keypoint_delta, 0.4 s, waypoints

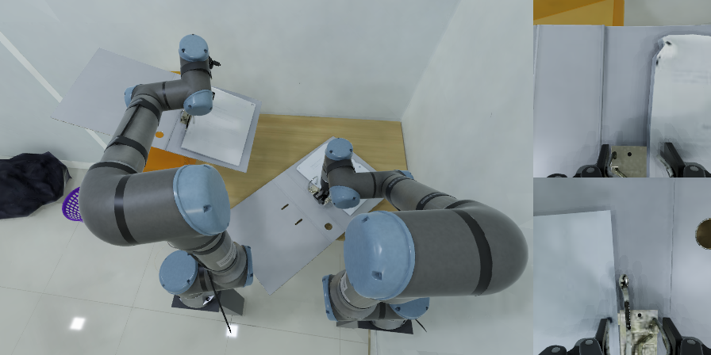R 163 954 470, 0 100 0, -79 0 -61, 51. L -317 697 749, -32 89 32, 92 37 -11, 51. Camera 1004, -6 86 51, 100 7 0

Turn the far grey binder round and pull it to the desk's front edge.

R504501428474500460526500541 L500500500463485504537515496
